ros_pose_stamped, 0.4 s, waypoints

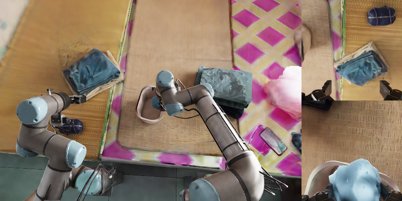R 455 -11 191, 1 0 -100, -100 -8 -1, 83. L 368 397 432, 49 1 -87, -2 100 0, 88. Camera 70 29 1253, 34 2 -94, 6 -100 0
right_pose: {position: {x: 0.4546, y: -0.0109, z: 0.1906}, orientation: {x: -0.734, y: 0.679, z: -0.003, w: 0.002}}
right_gripper: {position: 0.0833}
left_pose: {position: {x: 0.3684, y: 0.3970, z: 0.4323}, orientation: {x: -0.009, y: 0.967, z: 0.001, w: 0.256}}
left_gripper: {position: 0.0875}

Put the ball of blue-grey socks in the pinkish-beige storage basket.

right_pose: {position: {x: 0.4423, y: 0.0500, z: 0.1953}, orientation: {x: -0.805, y: 0.593, z: -0.001, w: 0.001}}
right_gripper: {position: 0.0437}
